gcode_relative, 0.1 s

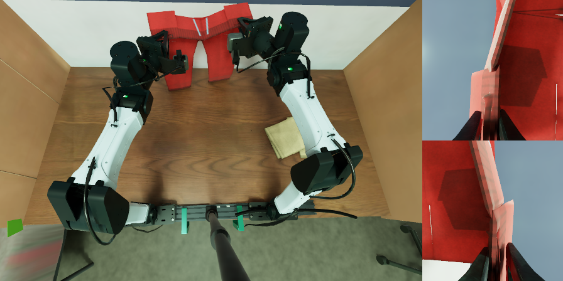R 569 -93 412, 87 47 -11, 11 3 99, 13. L 521 141 404, 95 -32 0, 1 3 -100, 12. Camera 65 30 785, 32 -4 -95, -3 -100 4

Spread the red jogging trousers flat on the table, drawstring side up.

T1 G91 G1 X-13.5 Y-3.5 Z-3.9 A0.0 B0.0 C0.0 S0.0
T2 G91 G1 X-13.8 Y-2.9 Z-4.3 A0.0 B0.0 C0.0 S0.0
